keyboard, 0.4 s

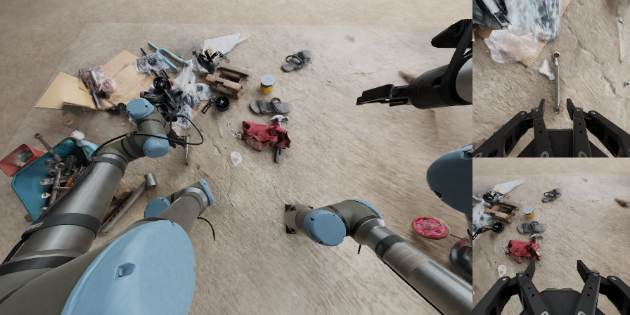R 389 329 269, 3 87 49, 100 0 -7, 87. L -332 661 280, 0 100 1, 100 0 3, 49. Camera 760, -3 95 30, 100 3 0

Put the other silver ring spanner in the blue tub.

L> d3 f35 w1
